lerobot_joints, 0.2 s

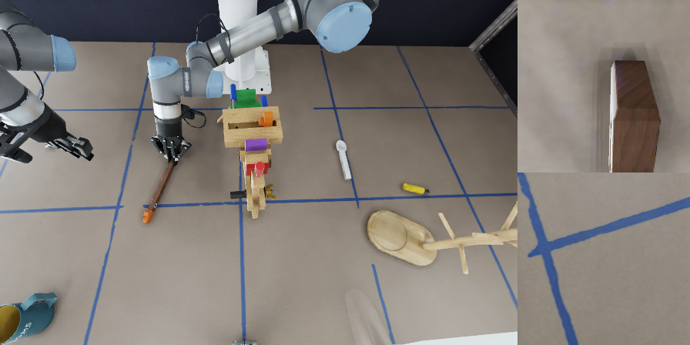R joints 54 -81 108 -87 123 64, 485 -440 151, 1 -1 -100, -31 -95 0, 32. L joints -15 -168 -38 -122 -75 118, 444 -240 19, 45 -15 -88, 30 95 -1, 15. Camera 807 5 703, -41 7 -91, 6 100 5
{"right_j1.pos": 53.9, "right_j2.pos": -81.1, "right_j3.pos": 108.4, "right_j4.pos": -87.2, "right_j5.pos": 122.5, "right_j6.pos": 64.1, "right_grip.pos": 36, "left_j1.pos": -14.9, "left_j2.pos": -167.6, "left_j3.pos": -38.5, "left_j4.pos": -121.8, "left_j5.pos": -75.1, "left_j6.pos": 118.2, "left_grip.pos": 17}

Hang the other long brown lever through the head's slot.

{"right_j1.pos": 53.9, "right_j2.pos": -81.1, "right_j3.pos": 108.4, "right_j4.pos": -87.2, "right_j5.pos": 122.5, "right_j6.pos": 64.1, "right_grip.pos": 36, "left_j1.pos": -14.9, "left_j2.pos": -167.6, "left_j3.pos": -38.7, "left_j4.pos": -121.6, "left_j5.pos": -75.1, "left_j6.pos": 118.3, "left_grip.pos": 0}
